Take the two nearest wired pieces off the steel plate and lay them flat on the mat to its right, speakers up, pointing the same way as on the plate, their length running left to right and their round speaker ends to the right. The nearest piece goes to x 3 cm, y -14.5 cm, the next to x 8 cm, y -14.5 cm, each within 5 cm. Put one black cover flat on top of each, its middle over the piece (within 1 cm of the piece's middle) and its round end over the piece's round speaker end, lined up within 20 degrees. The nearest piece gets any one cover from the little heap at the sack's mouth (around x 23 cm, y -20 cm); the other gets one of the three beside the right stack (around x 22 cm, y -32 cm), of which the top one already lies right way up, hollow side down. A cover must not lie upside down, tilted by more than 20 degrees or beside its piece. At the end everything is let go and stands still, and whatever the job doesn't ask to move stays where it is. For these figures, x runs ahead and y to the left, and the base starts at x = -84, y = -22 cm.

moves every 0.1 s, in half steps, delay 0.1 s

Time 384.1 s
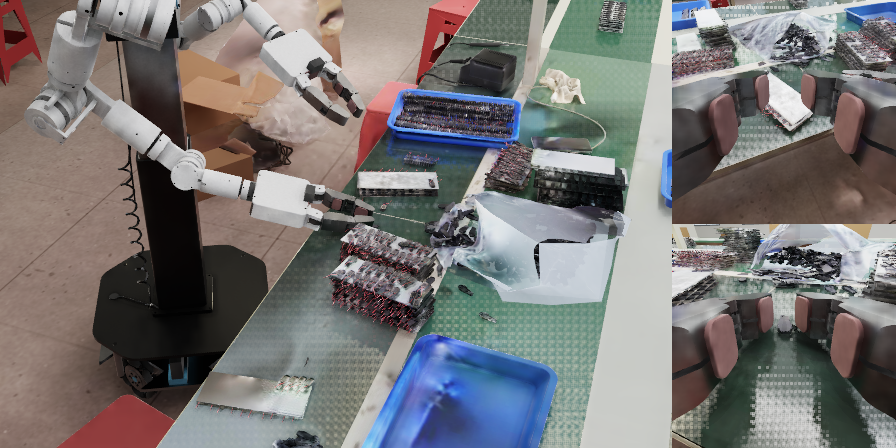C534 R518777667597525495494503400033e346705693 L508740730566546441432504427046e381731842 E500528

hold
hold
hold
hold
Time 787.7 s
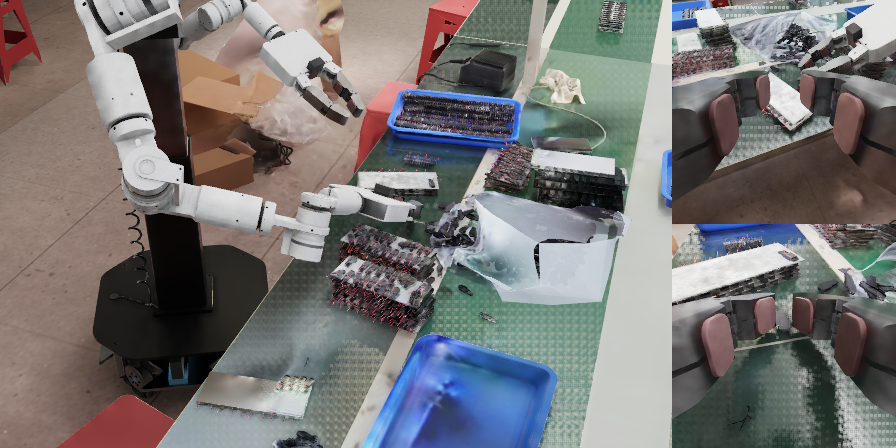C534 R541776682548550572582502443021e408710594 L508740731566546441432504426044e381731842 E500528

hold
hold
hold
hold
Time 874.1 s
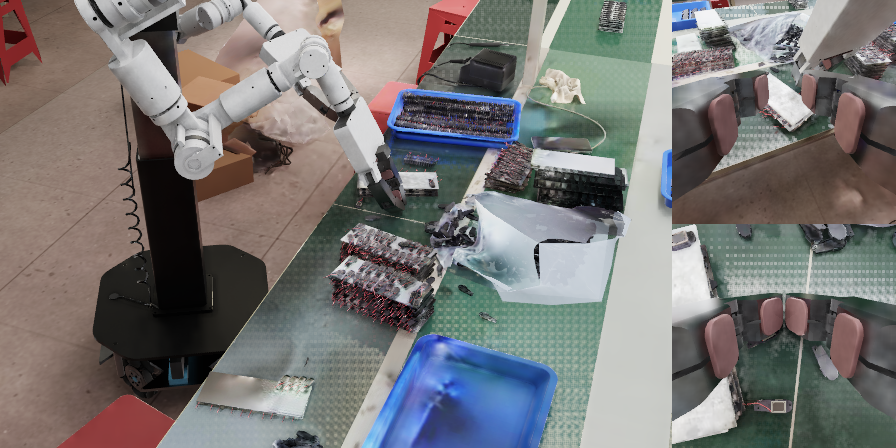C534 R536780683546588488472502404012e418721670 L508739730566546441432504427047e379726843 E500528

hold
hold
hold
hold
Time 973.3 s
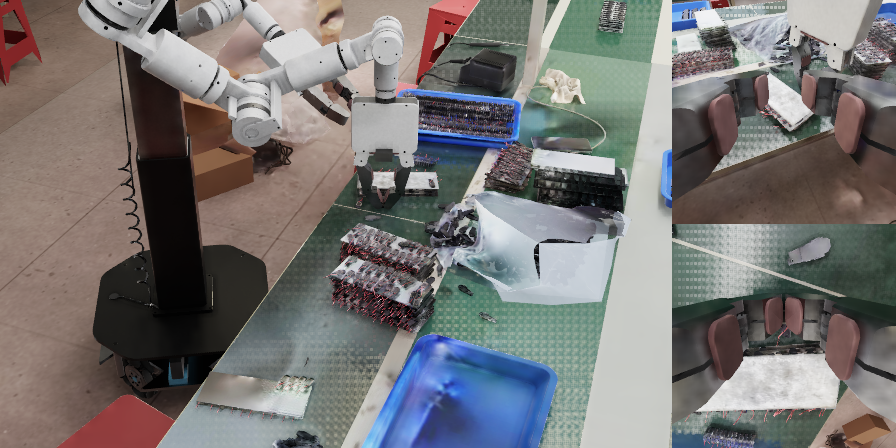C534 R526781689500600498401501510018e451701677 L508739730566546441432504426048e379726843 E500528

hold
hold
hold
hold
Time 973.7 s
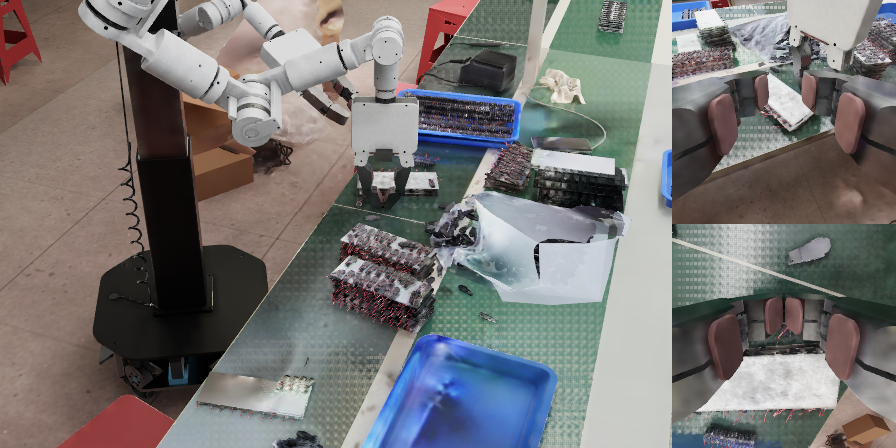C534 R526781689500600498401501510018e451701677 L508739730566546441432504426048e379726843 E500528

hold
hold
hold
hold
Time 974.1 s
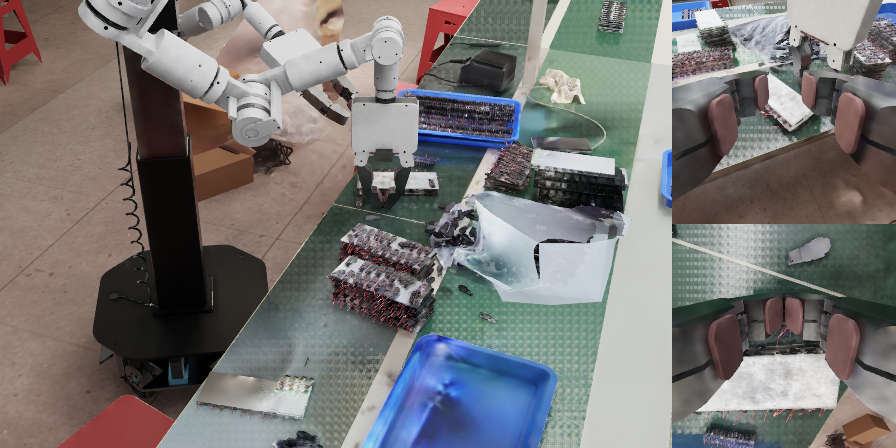C534 R526781689500600498401501510018e451701677 L508739730566546441432504426047e379726843 E500528

hold
hold
hold
hold
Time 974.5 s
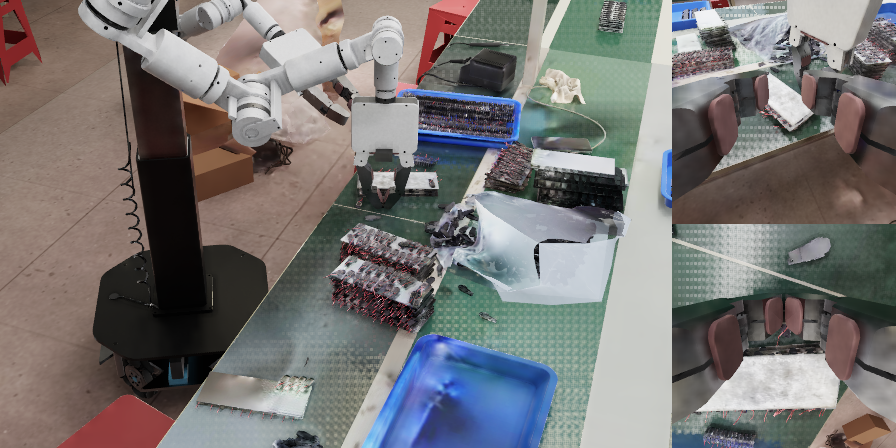C534 R526781689500600498401501510018e451701677 L508739730566546441432504426047e379726843 E500528

hold
hold
hold
hold
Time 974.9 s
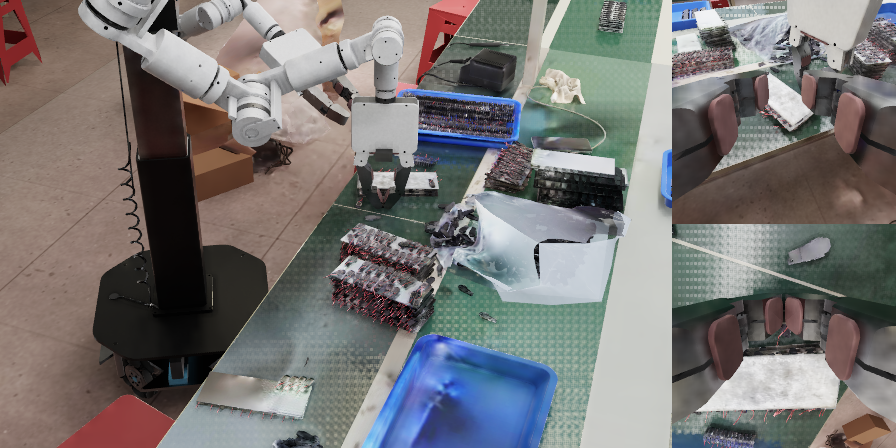C534 R526781689500600498401501510018e451701677 L508739730566546441432504426047e379726843 E500528

hold
R500498502500500500509
R501496504500500500509
R501500504
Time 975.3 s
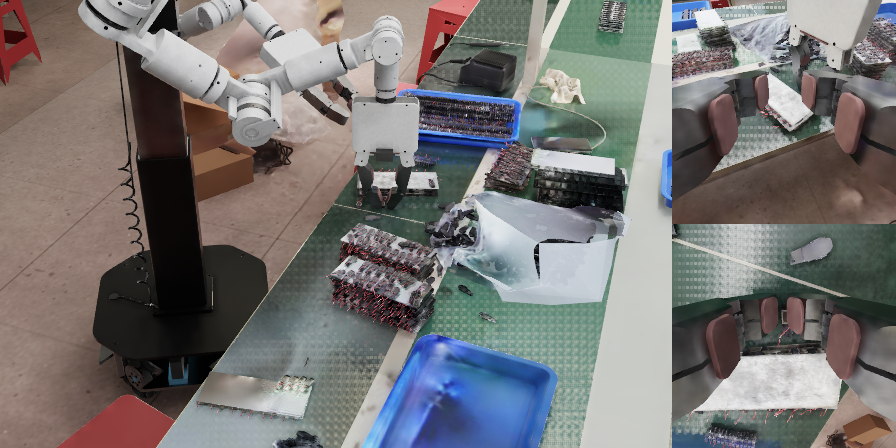C534 R527780689501600498401501510023e451701677 L508739730566546441432504426046e379726843 E500528

R500504502
R500504500
R498502500500500502496
R498504498
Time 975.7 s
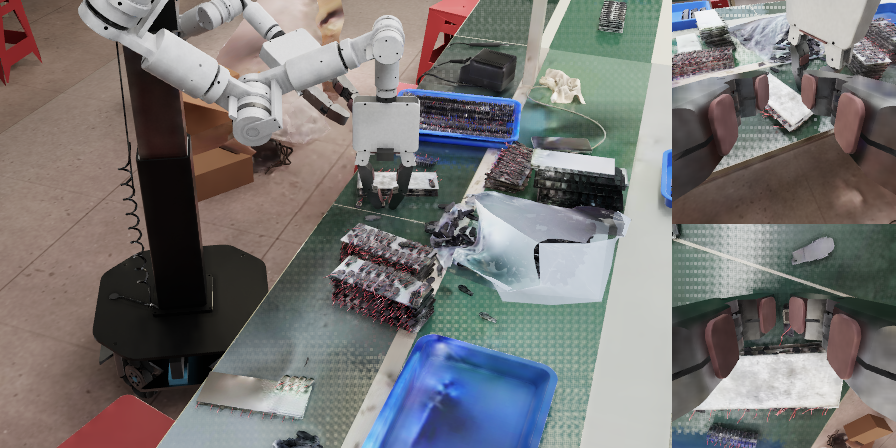C534 R527780689501600498401501510024e452701677 L508739730566546441432504427046e379726843 E500528

hold
R497500496e499504492
R498498498
hold
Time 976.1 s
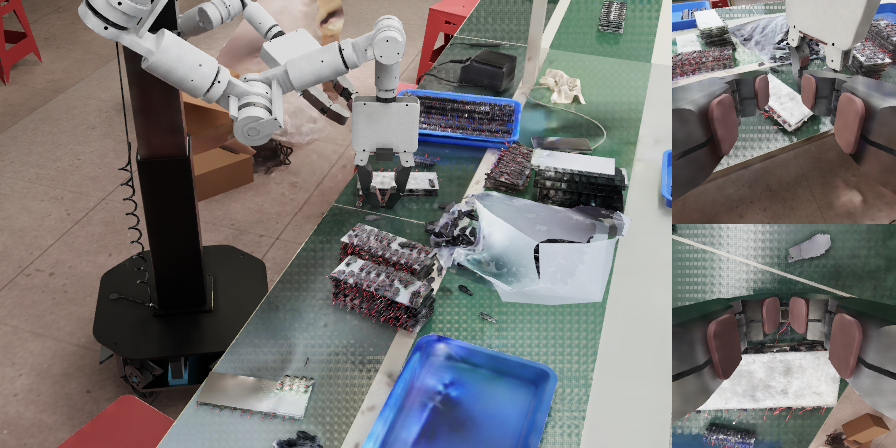C534 R526781690500600498401500510021e452701677 L508739730566546441432504427046e379726843 E500528

hold
hold
hold
hold
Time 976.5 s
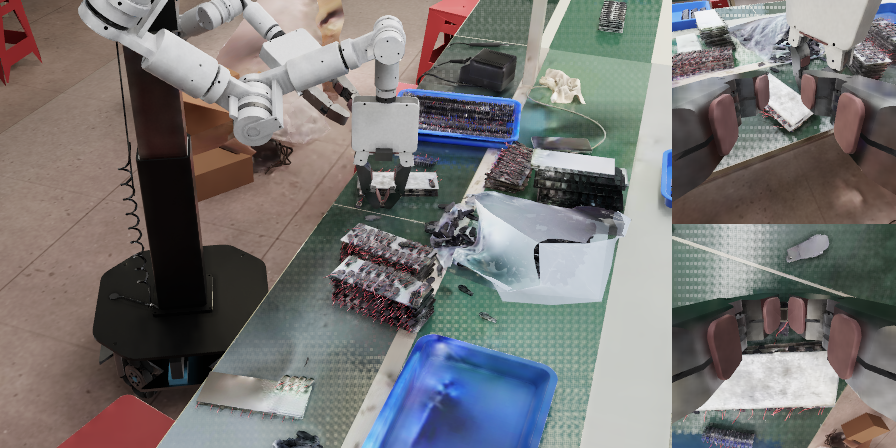C534 R526781690500600498401500510021e452701676 L508739730566546441432504427045e379726843 E500528

hold
hold
hold
hold
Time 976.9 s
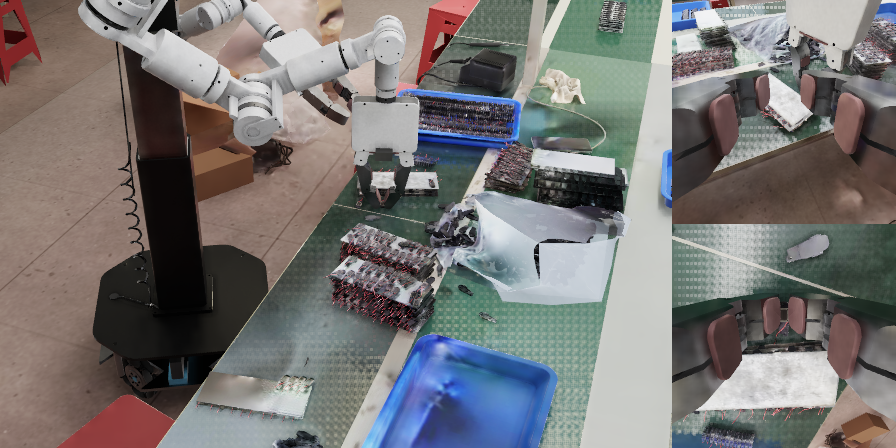C534 R526781690500600498401500510021e452701676 L508739730566546441432504427045e379726843 E500528

hold
hold
hold
hold
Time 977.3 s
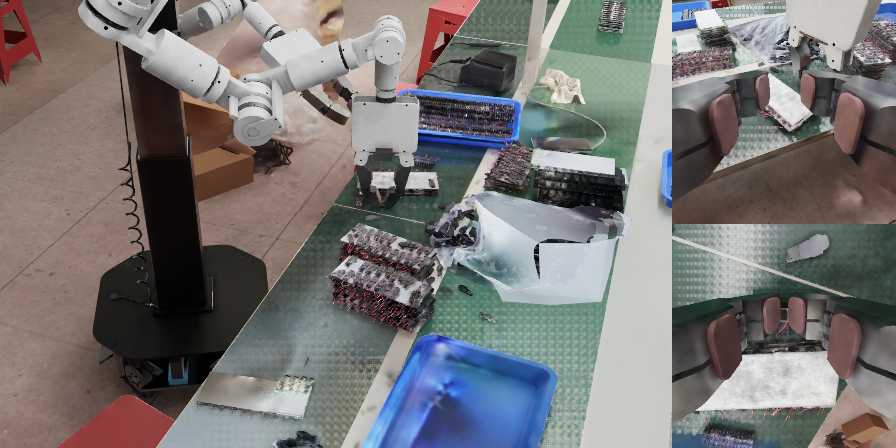C534 R526781690500600498401500510021e452701676 L508739730566546441432504427045e379726843 E500528

hold
hold
hold
hold
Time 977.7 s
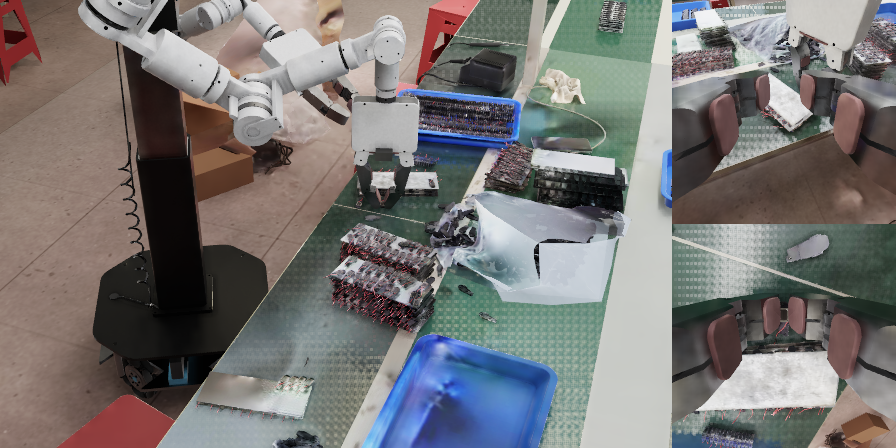C534 R526781690500600498401500510021e452701676 L508739730566546441432504427045e379726843 E500528

hold
hold
hold
hold
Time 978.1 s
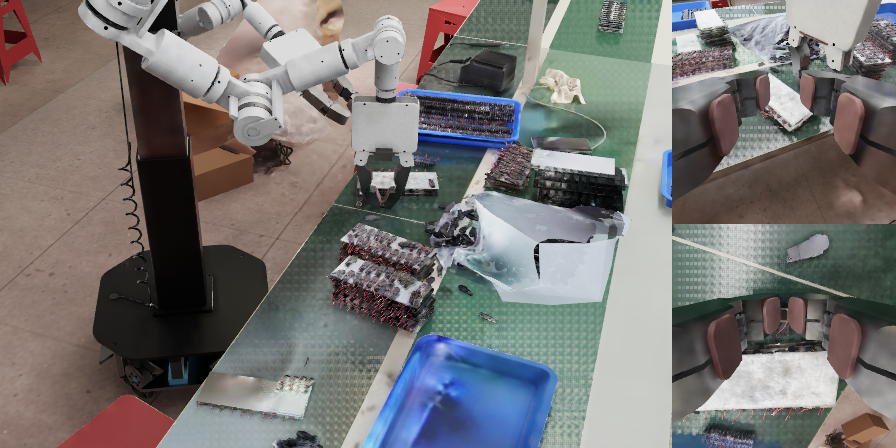C534 R526781690500600498401500510021e452701676 L508739730566546441432504427045e379726843 E500528

hold
hold
hold
hold
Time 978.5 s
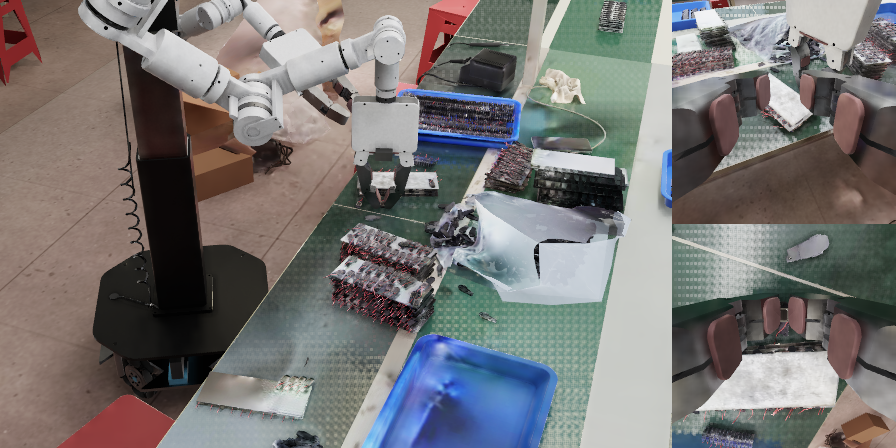C534 R526781690500600498401500510021e452701676 L508739730566546441432504427045e379726843 E500528

hold
hold
hold
hold
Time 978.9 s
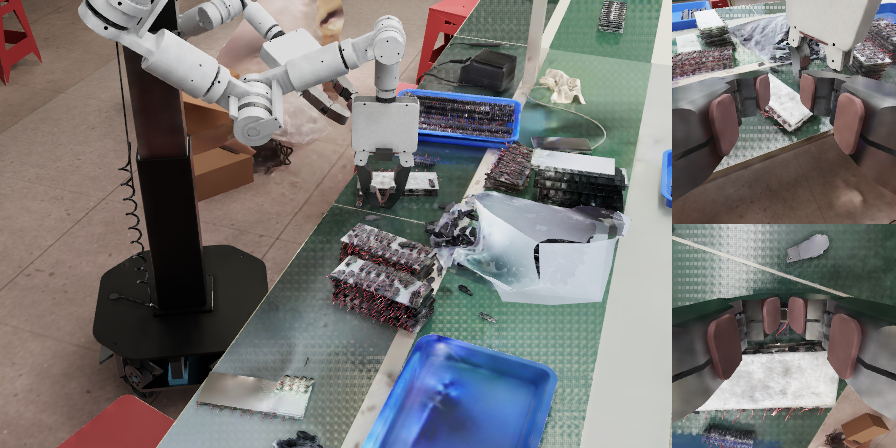C534 R526781690500600498401500510021e452701676 L508739730566546441432504427046e379726843 E500528

hold
hold
hold
hold
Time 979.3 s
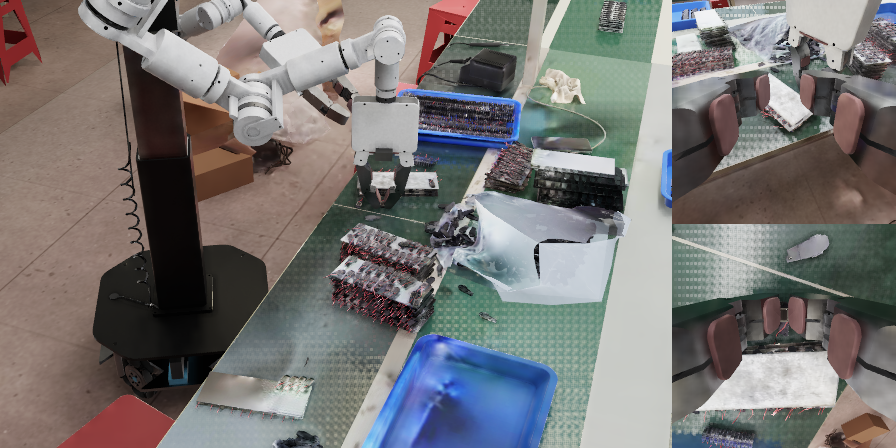C534 R526781690500600498401500510021e452701676 L508739730566546441432504427046e379726843 E500528

hold
hold
hold
hold
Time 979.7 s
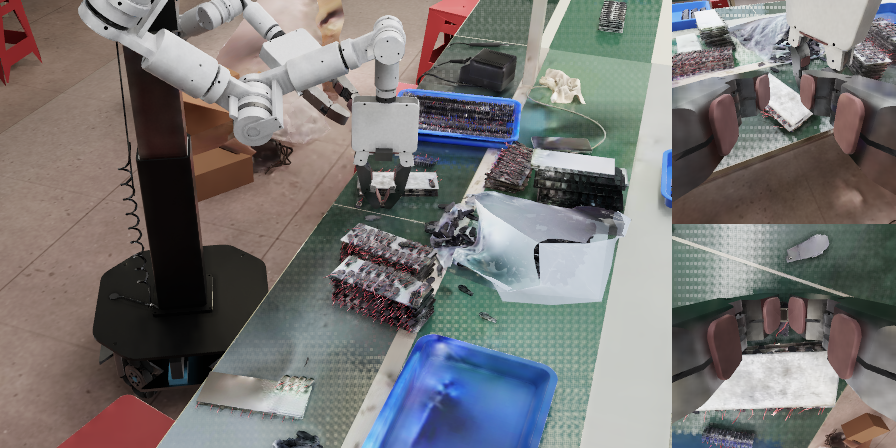C534 R526781690500600498401500510021e452701676 L508739730566546441432504427045e379726843 E500528

hold
hold
hold
hold
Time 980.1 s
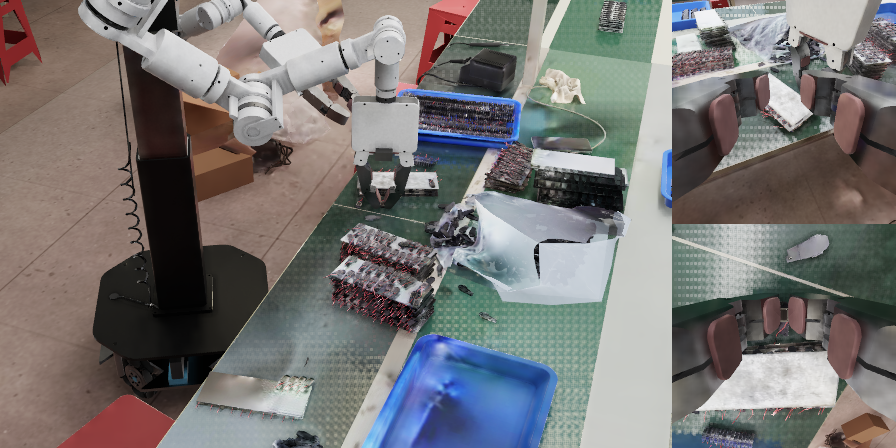C534 R526781690500600498401500510021e452701676 L508739730566546441432504427047e379726843 E500528

hold
hold
hold
hold
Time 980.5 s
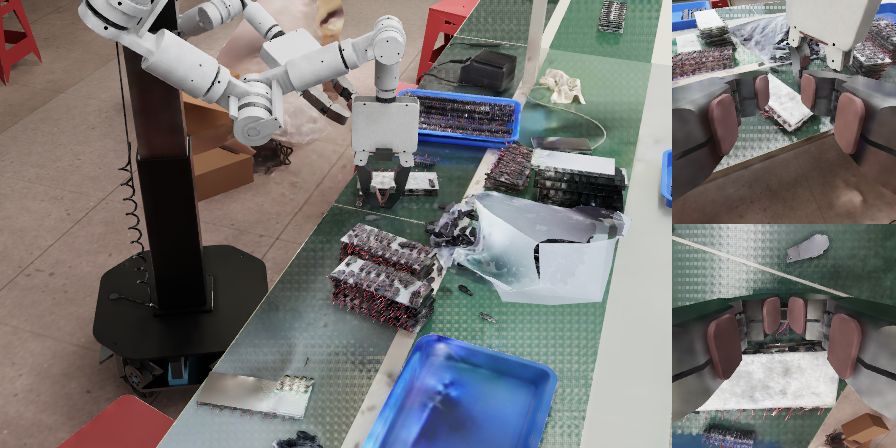C534 R526781690500600498401500510021e452701676 L508739730566546441432504427047e379726843 E500528

hold
hold
hold
hold
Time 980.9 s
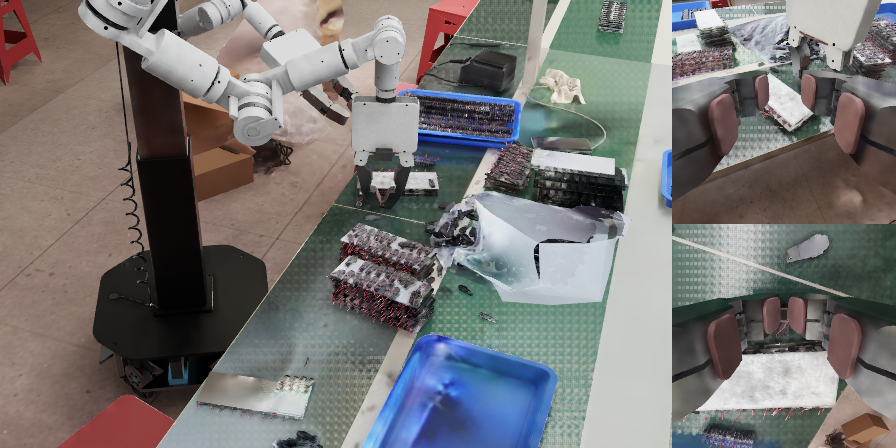C534 R526781690500600498401500510021e452701676 L508739730566546441432504427047e379726843 E500528

hold
hold
hold
hold
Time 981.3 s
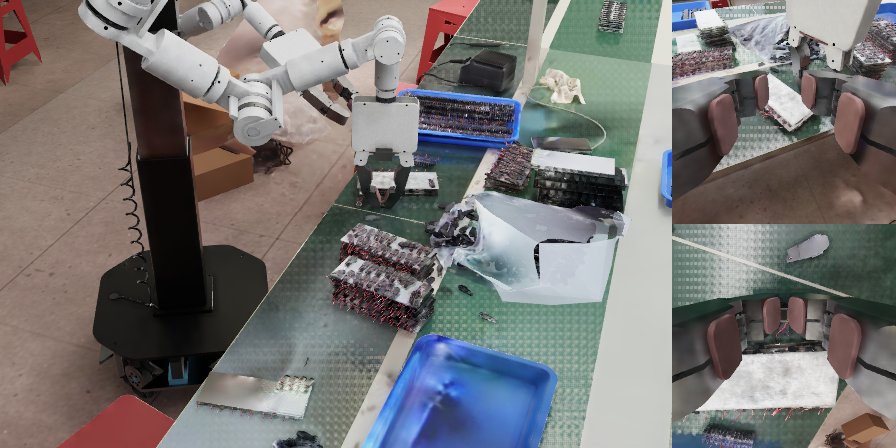C534 R526781690500600498401500510021e452701676 L508739730566546441432504427048e379726843 E500528

hold
hold
hold
hold
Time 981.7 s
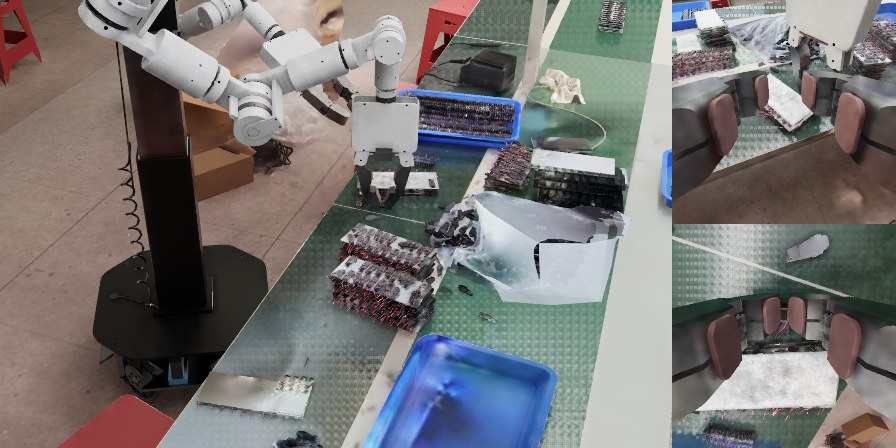C534 R526781690500600498401500510021e452701676 L508739730566546441432504427048e379726843 E500528

hold
hold
hold
hold
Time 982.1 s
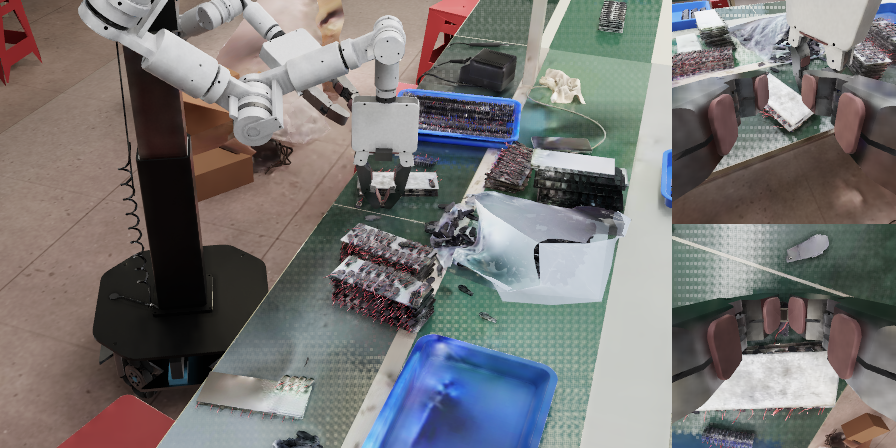C534 R526781690500600498401500510021e452701676 L508739730566546441432504427048e379726843 E500528

hold
hold
hold
hold
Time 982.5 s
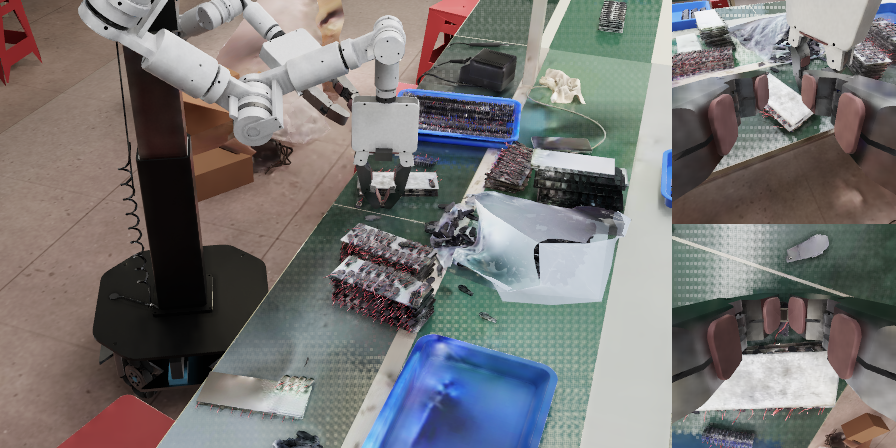C534 R526781690500600498401500510021e452701676 L508739730566546441432504427047e379726843 E500528

hold
hold
hold
hold
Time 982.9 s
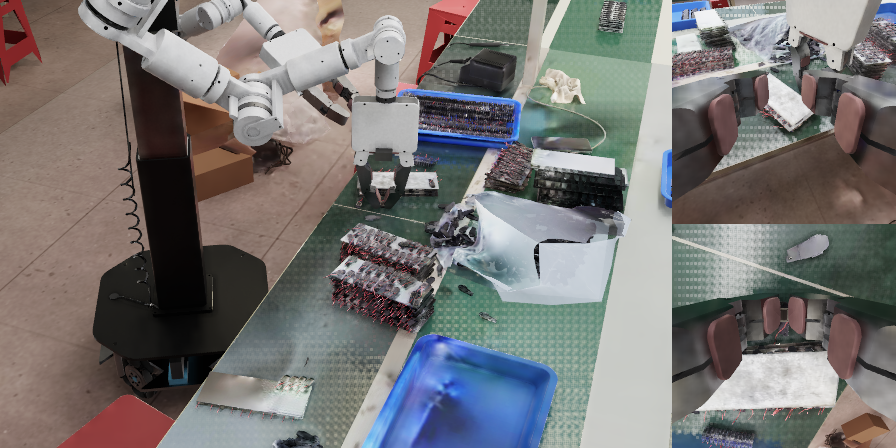C534 R526781690500600498401500510021e452701676 L508739730566546441432504427047e379726843 E500528

hold
hold
hold
hold
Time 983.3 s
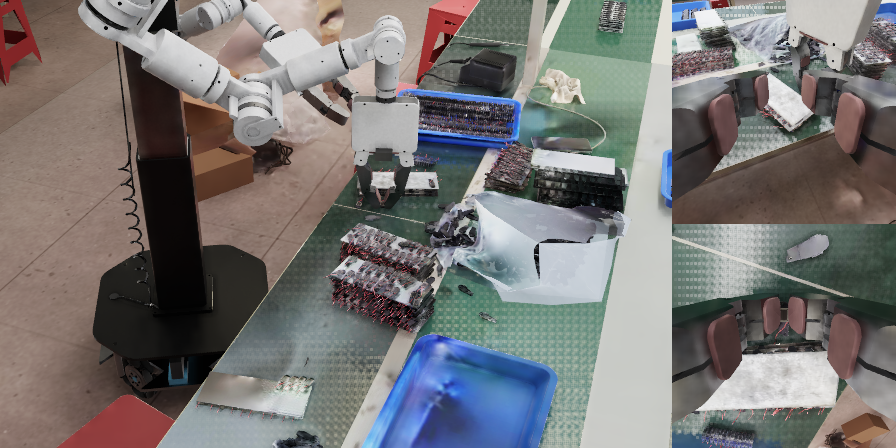C534 R526781690500600498401500510021e452701676 L508739730566546441432504427047e379726843 E500528

hold
hold
hold
hold
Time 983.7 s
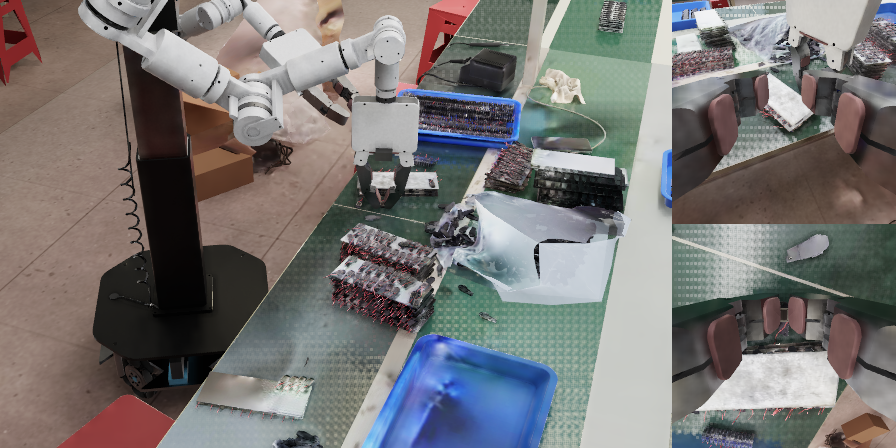C534 R526781690500600498401500510021e452701676 L508739730566546441432504427047e379726843 E500528

hold
hold
hold
hold
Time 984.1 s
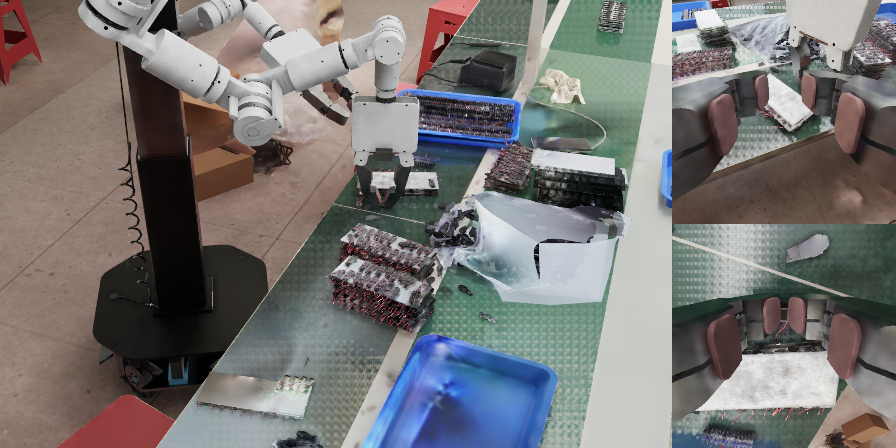C534 R526781690500600498401500510021e452701676 L508739730566546441432504427046e379726843 E500528

hold
hold
hold
hold
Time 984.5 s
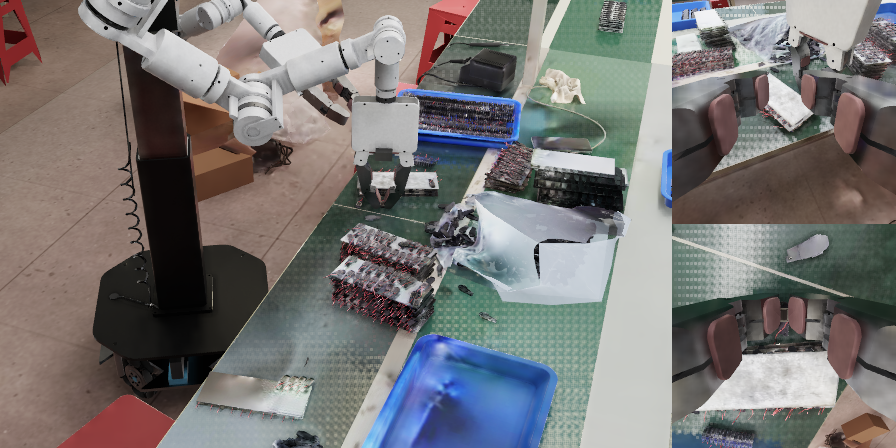C534 R526781690500600498401500510021e452701676 L508739730566546441432504427046e379726843 E500528

hold
hold
hold
hold
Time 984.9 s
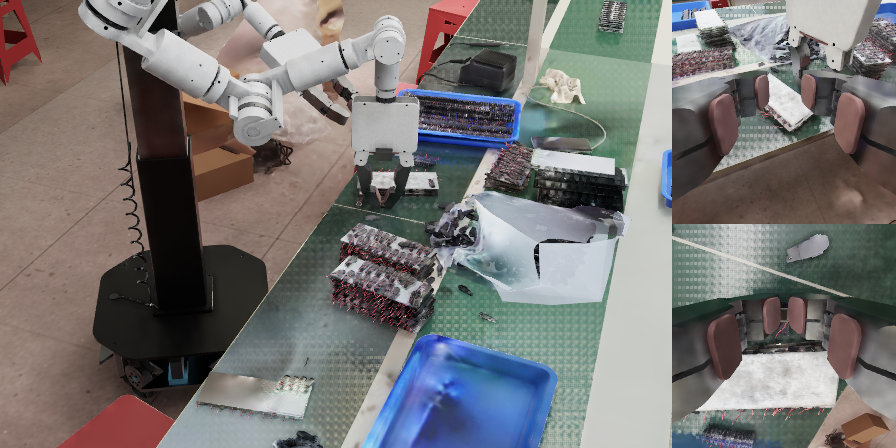C534 R526781690500600498401500510021e452701676 L508739730566546441432504427046e379726843 E500528

hold
hold
hold
hold
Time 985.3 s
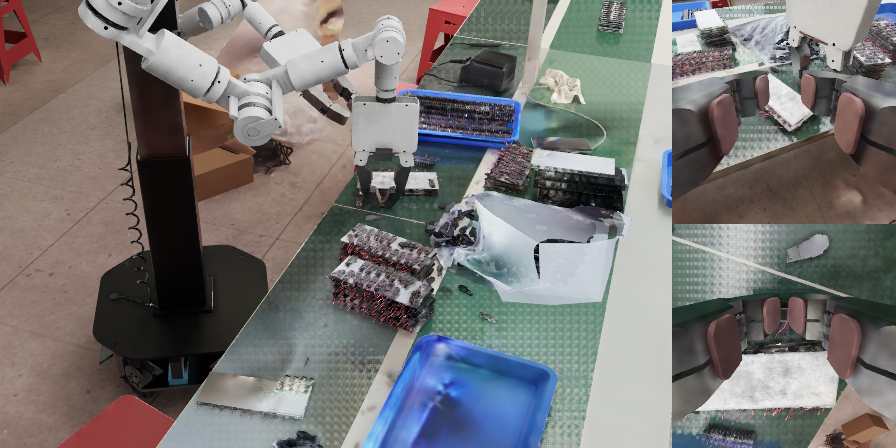C534 R526781690500600498401500510021e452701676 L508739730566546441432504427045e379726843 E500528

hold
hold
hold
hold
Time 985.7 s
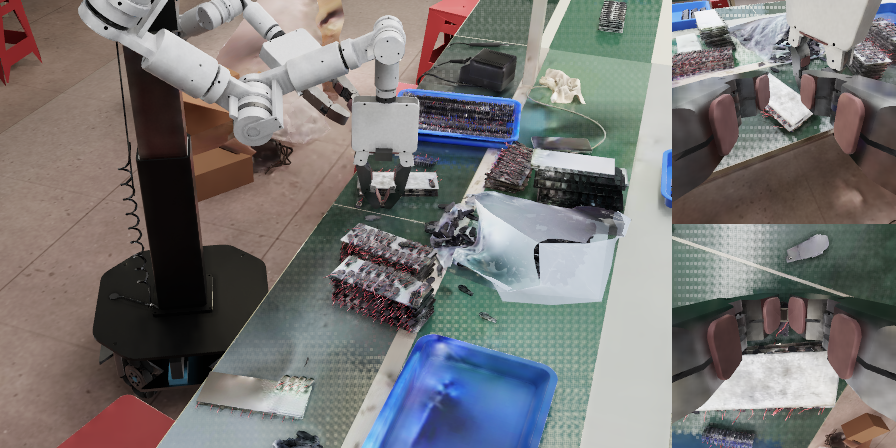C534 R526781690500600498401500510021e452701676 L508739730566546441432504427045e379726843 E500528

hold
hold
R500496500
R500492500
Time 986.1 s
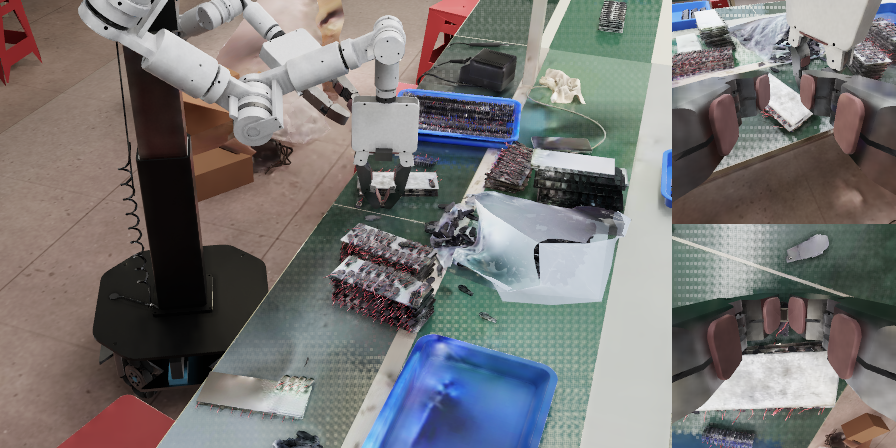C534 R526781690500600498401500510021e452701676 L508739730566546441432504427045e379726843 E500528

R502494500
R502496500
hold
hold
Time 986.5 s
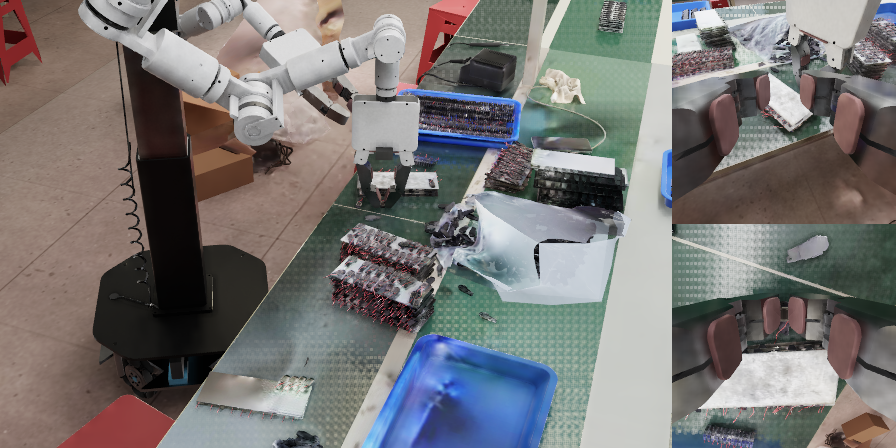C534 R526780690500600498401500510021e452701676 L508739730566546441432504427045e379726843 E500528

hold
hold
hold
hold
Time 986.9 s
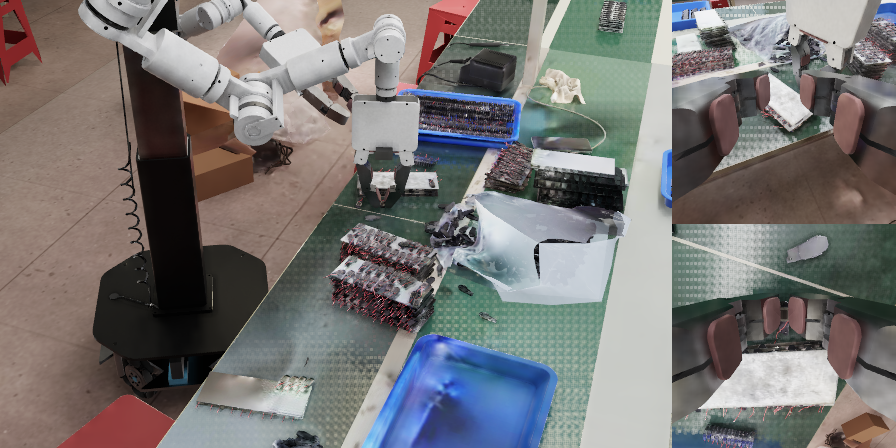C534 R526780690500600498401500510021e452701676 L508739730566546441432504427046e379726843 E500528

hold
hold
hold
hold
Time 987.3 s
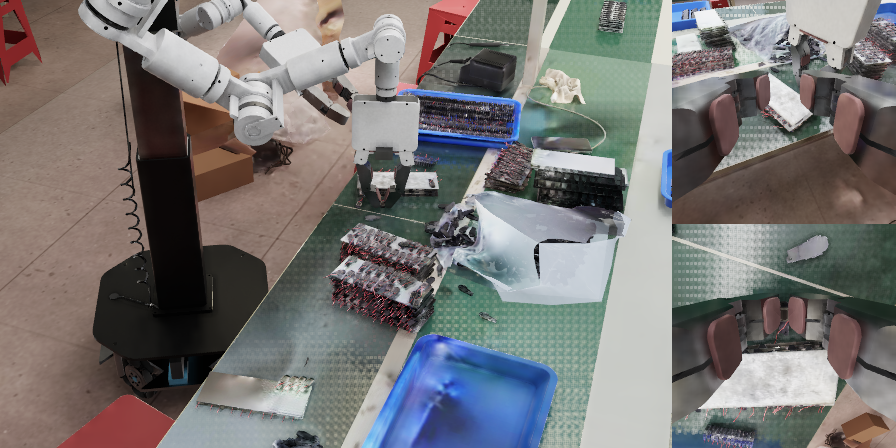C534 R526780690500600498401500510021e452701676 L508739730566546441432504427046e379726843 E500528

hold
hold
hold
hold
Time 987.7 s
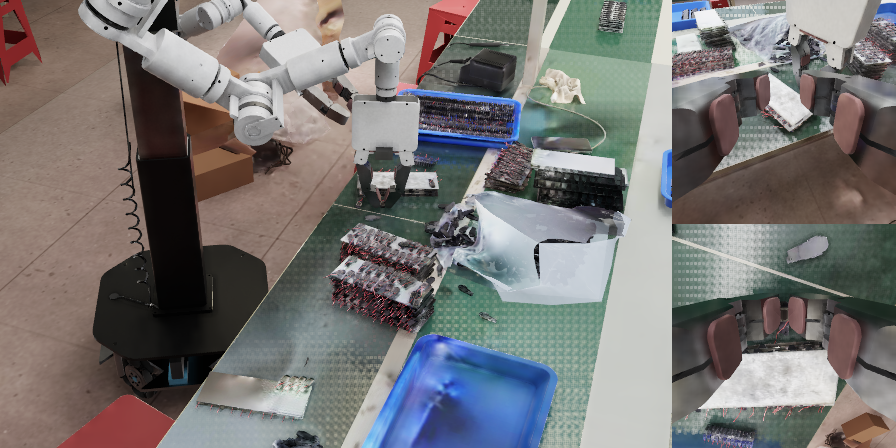C534 R526780690500600498401500510021e452701676 L508739730566546441432504427046e379726843 E500528

hold
hold
hold
hold
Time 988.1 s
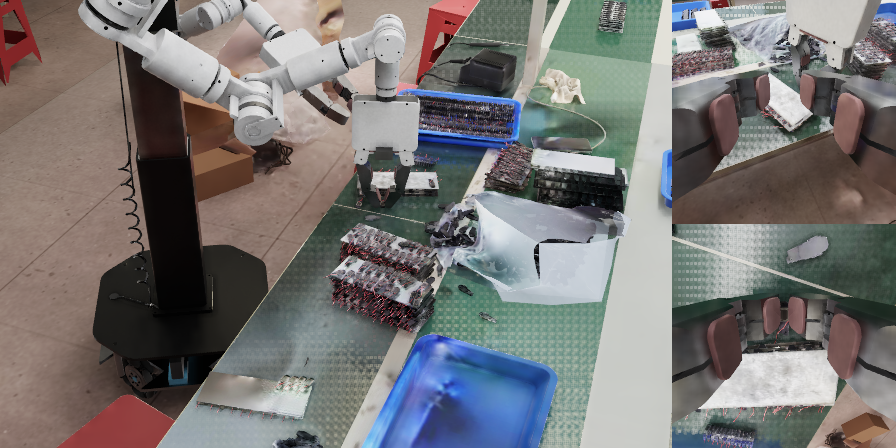C534 R526780690500600498401500510021e452701676 L508739730566546441432504427046e379726843 E500528

hold
hold
hold
hold
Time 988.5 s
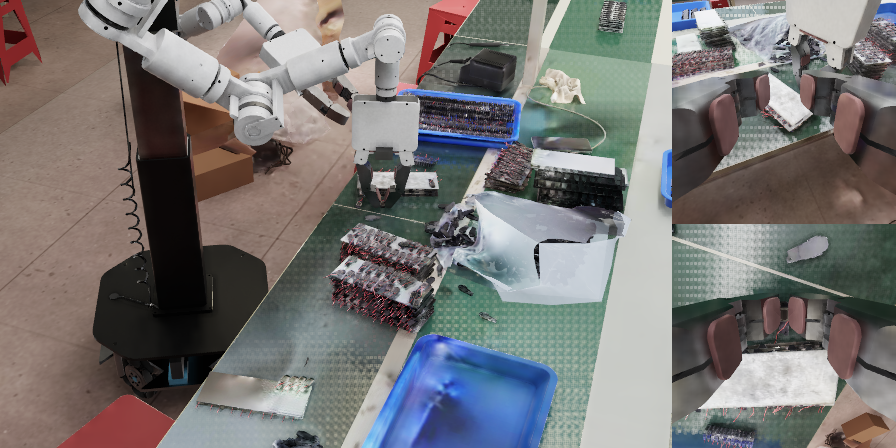C534 R526780690500600498401500510021e452701676 L508739730566546441432504427046e379726843 E500528

hold
hold
hold
hold
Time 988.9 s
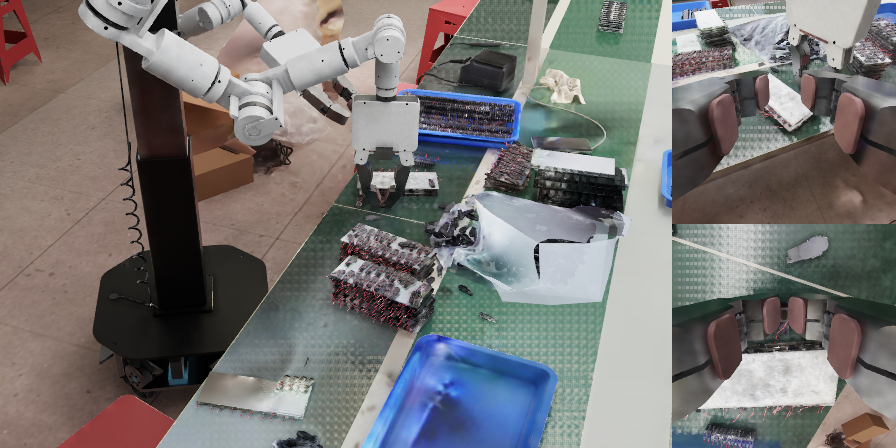C534 R526780690500600498401500510021e452701676 L508739730566546441432504427047e379726843 E500528

hold
hold
hold
hold
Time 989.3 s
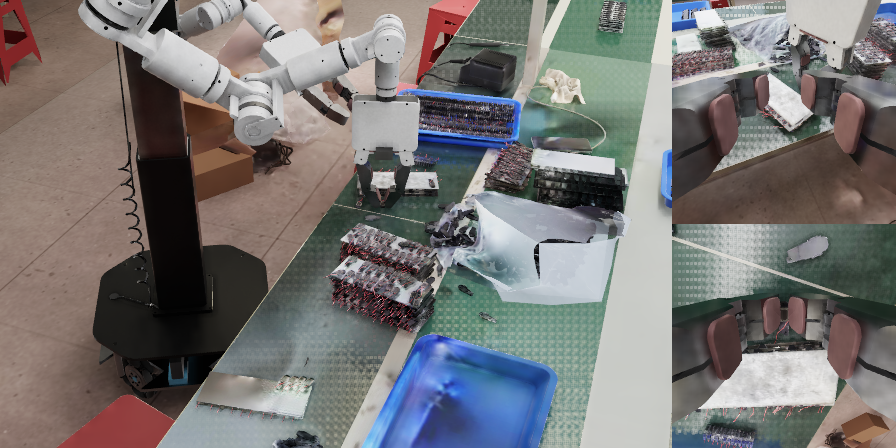C534 R526780690500600498401500510021e452701676 L508739730566546441432504427047e379726843 E500528

hold
hold
hold
hold
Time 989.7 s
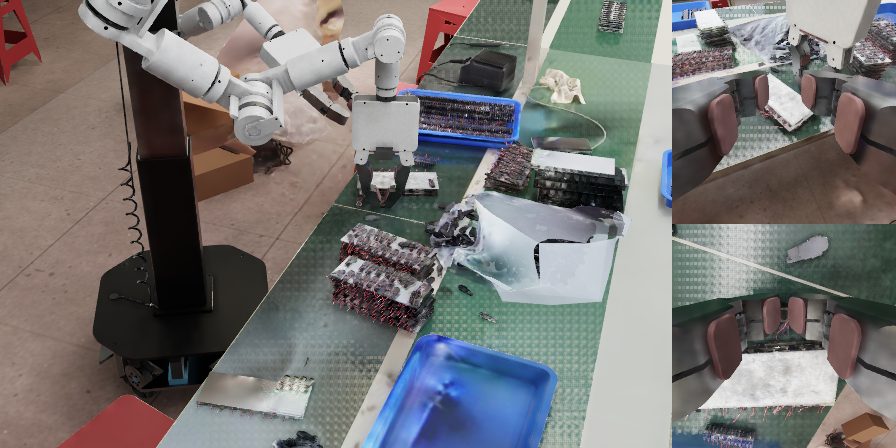C534 R526780690500600498401500510021e452701676 L508739730566546441432504427048e379726843 E500528

hold
hold
hold
hold
